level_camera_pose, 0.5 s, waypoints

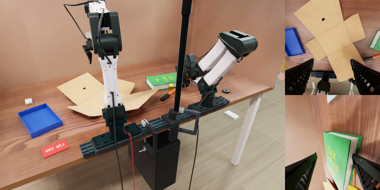R 220 504 1107, -24 52 82, 14 86 -50, 79. L -207 316 906, -9 99 14, 86 1 51, 88. Camera 565, 0 49 87, 100 0 0
R555626527476552582514586450079 L448579477491599514586501551088

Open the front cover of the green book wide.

R553624528473551582516586452080 L448579477491599514586500551088
